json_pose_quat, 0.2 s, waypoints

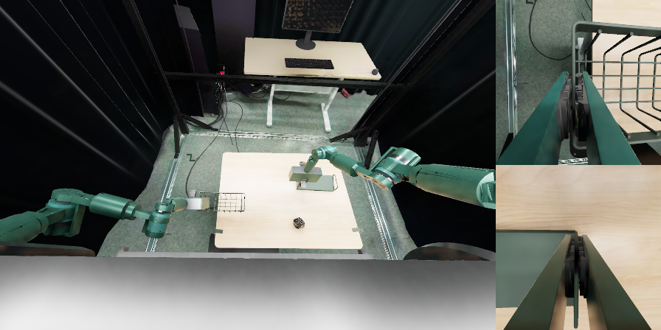R 445 -318 59, -9 0 -100, 4 100 0, 4. L 296 223 184, 34 -9 -94, -1 -100 9, 6. Base. Camera 60 1 987, 48 -2 -88, 1 -100 2
{"right": {"position": [0.445, -0.318, 0.059], "rotation": [0.044, -0.021, -0.999, 0.001], "gripper": 0.004}, "left": {"position": [0.296, 0.223, 0.184], "rotation": [0.046, 0.984, 0.003, 0.170], "gripper": 0.006}, "base": [0.000, 0.000, 0.000]}

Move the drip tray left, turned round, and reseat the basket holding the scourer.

{"right": {"position": [0.446, -0.318, 0.079], "rotation": [0.041, -0.027, -0.999, 0.002], "gripper": 0.000}, "left": {"position": [0.296, 0.223, 0.183], "rotation": [0.044, 0.984, 0.004, 0.170], "gripper": 0.000}, "base": [0.000, 0.000, -0.001]}
